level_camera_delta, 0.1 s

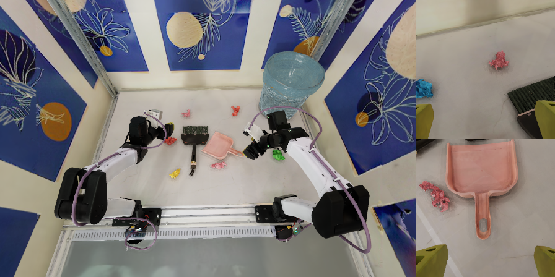R 176 706 379, -47 83 30, 57 3 82, 69. L -225 701 505, 28 43 86, 95 -1 -31, 83. Camera 846, -1 86 51, 100 1 0

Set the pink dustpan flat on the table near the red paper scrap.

R493515499501498497487 L500500500500500500499
